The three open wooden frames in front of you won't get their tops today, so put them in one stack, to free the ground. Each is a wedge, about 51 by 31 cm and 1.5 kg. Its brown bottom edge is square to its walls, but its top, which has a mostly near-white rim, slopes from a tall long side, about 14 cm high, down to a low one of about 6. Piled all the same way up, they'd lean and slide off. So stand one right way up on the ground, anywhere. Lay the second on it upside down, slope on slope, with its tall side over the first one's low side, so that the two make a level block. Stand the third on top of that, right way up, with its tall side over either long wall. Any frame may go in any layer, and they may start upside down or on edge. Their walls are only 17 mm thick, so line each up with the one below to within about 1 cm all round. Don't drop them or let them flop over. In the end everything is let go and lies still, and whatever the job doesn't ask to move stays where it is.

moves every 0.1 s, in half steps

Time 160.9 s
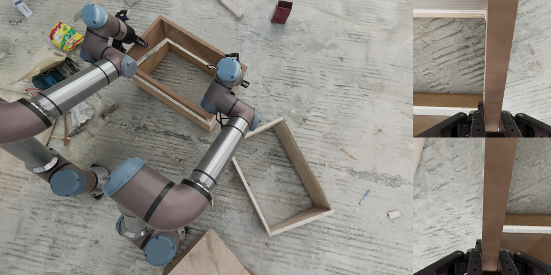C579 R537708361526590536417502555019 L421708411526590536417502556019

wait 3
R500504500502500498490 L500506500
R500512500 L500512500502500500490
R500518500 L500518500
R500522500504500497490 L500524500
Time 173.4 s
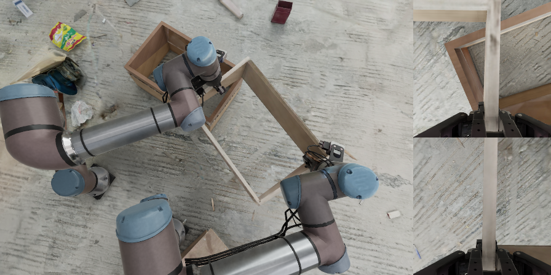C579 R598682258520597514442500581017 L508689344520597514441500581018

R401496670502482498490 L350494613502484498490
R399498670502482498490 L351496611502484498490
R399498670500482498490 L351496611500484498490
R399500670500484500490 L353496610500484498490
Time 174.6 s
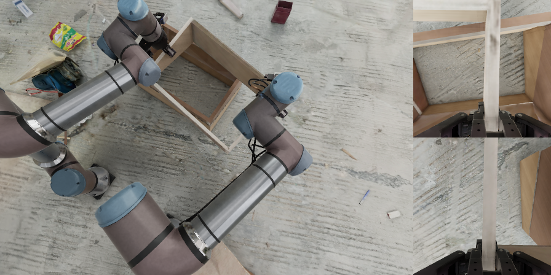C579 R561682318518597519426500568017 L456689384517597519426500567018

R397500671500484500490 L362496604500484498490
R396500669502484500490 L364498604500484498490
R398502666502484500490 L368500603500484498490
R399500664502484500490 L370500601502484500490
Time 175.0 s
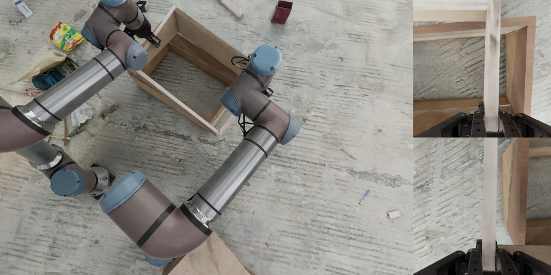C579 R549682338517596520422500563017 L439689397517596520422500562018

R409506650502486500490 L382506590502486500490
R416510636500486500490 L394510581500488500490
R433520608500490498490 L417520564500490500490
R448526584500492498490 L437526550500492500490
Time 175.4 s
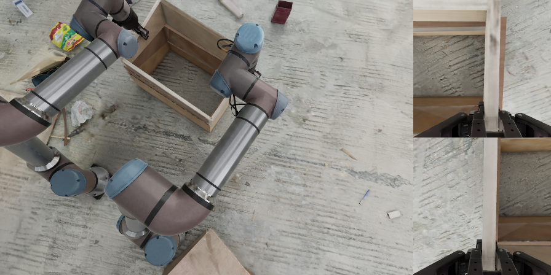C579 R539683354516596521419500558017 L426690407515596522418500558018

R467524556 L460522533
R479518535 L477516519
R490510520 L490510510
R494506511 L497506505
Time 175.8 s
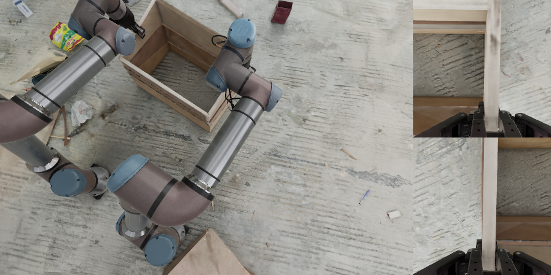C579 R536685359516596521418501557017 L422692410515596522417500556018

R497502507
R499500504
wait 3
R500502500 L504506499
R502506500 L506514499500502498490
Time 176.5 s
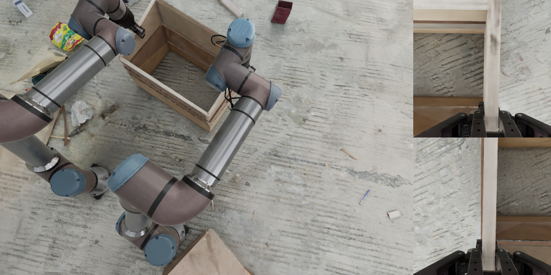C579 R536686360516596521418501557017 L422692410515596522417500556018

R502510500 L506520499
R502514500502500498490 L505524497499502496490
R502516498 L505524497
R502518498 L505524497
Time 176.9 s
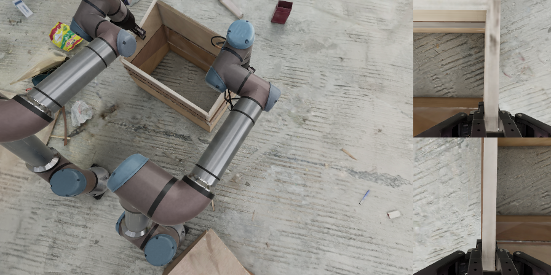C579 R536688360517596522418501557017 L422695410516596522417501556018

R500514498 L504518497
R500510498 L504516499
R500506498 L504510499
L504508499
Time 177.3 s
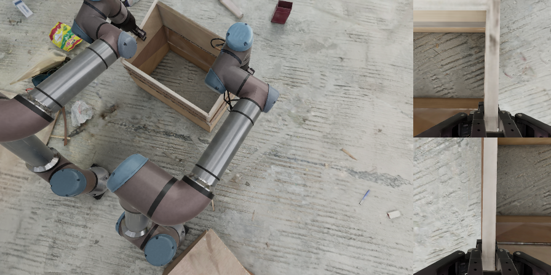C579 R536689360517596522418502557017 L422697410517596522417501556018

L504506499
L504506497
L504506497
L504506497
R500500500 L500500500
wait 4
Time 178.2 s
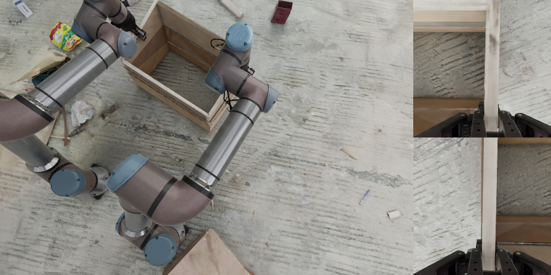C579 R536689360517596522418502557017 L422697410517596522417501556018

hold
hold
R500500498500500500536 L500500500502500500537
R500500498500500500536 L500500500502500500537
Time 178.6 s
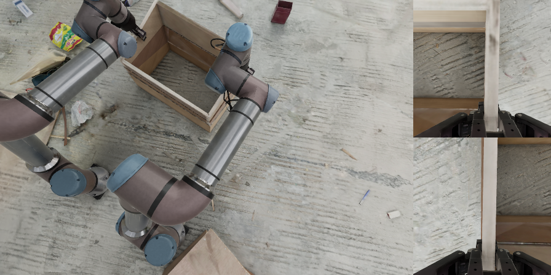C579 R536689360517596522418502557017 L422697411517596522418501556018

R500498498500500500536 L500498500502500500537
R500498498500500500536 L500498498500500500537
R497478495500500500525 L497478495500500500534
R494460489500500500509 L494458489500500500518
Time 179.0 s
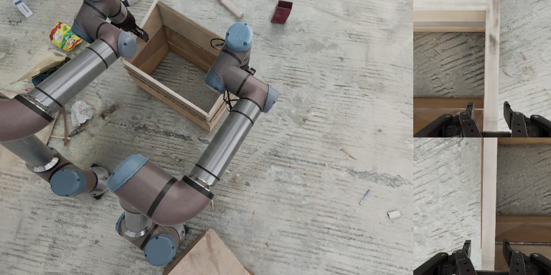C579 R536689360517596522418502557053 L422696410517596522418501557053

R488424482 L488422482
R483392475 L483392475
R483368475 L483368475
R483352477 L483352477
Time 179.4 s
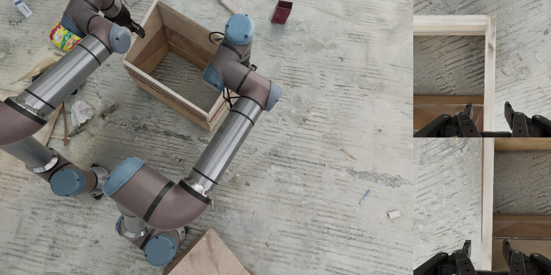C579 R534678358517596522418502557053 L420685408517596522418501557054

R488354484 L487354484
R492360489 L492360489
R494382493 L494382493
R497406496 L495402497
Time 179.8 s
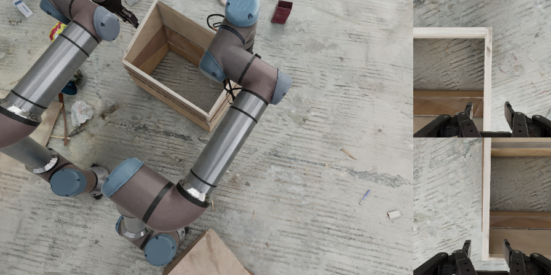C579 R533661356517596523418502557053 L419669407517596522418501557054

R500440498 L497432496
R500462500 L498456498
R500482500 L498476498
R500492500 L498488500
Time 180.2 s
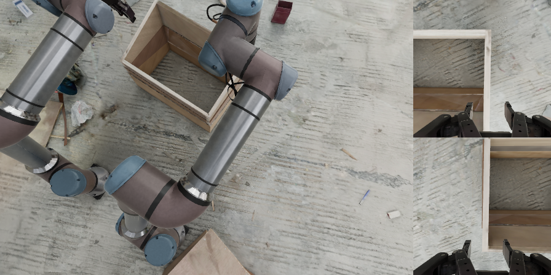C579 R533655356517596523418502557053 L419662406517596522418501557054

L498494500
hold
hold
hold
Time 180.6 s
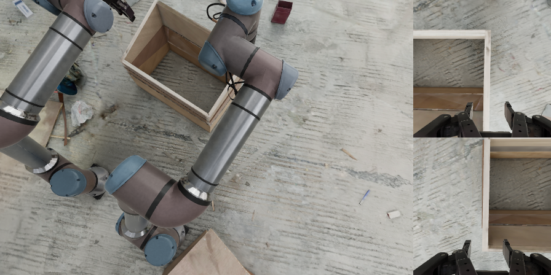C579 R533654356517596522418502557053 L419662406517596522418501557054

hold
hold
hold
hold
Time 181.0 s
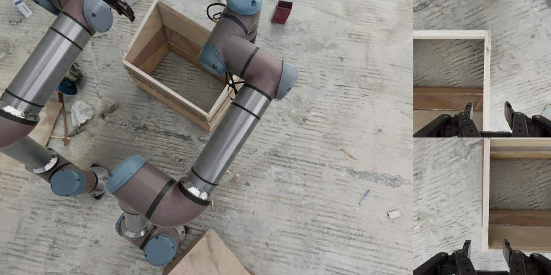C579 R533654356517596522418502557053 L419662407517596522418501557054

hold
hold
hold
hold
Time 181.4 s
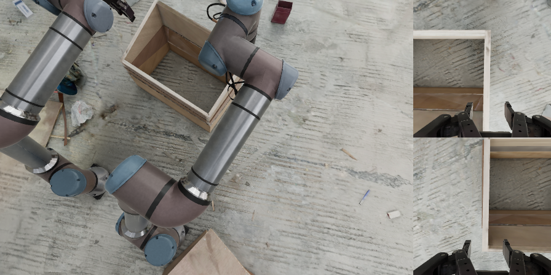C579 R533654356517596522418502557053 L419662407517596522418501557054

hold
hold
hold
hold
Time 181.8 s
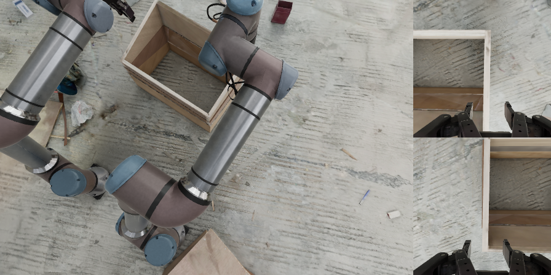C579 R533655356517596522418502557053 L419662407517596522418501557054

done
